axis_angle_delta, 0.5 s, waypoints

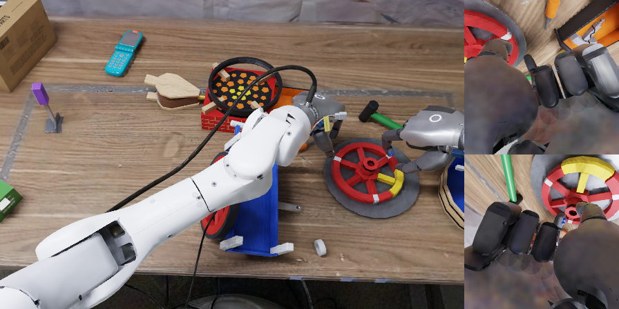R 506 -318 84, 9 16 -98, -91 -38 -14, 21, tips -51 -145 237, -47 -173 236, -21 -141 139, -5 -146 136, 10 -155 126. L 552 -196 75, 1 -18 -98, 98 -20 5, 25, tips -45 146 227, -45 179 226, -19 147 133, 3 148 132, 18 156 121. Camera -6 14 848, 56 0 -83, 1 -100 1

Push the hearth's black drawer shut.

right position: 14.7 5.9 1.4; rotation: 0.53 -0.03 -0.84 33.3; gripper: 2.3; thumb: 0.0 0.0 0.0; index: 0.0 0.0 0.0; middle: 0.0 0.0 0.0
left position: 7.5 14.9 4.6; rotation: -0.16 0.01 0.99 17.1; gripper: 2.7; thumb: 0.0 0.0 0.0; index: 0.0 -0.1 0.0; middle: 0.0 0.0 0.0; ring: 0.0 0.0 0.0
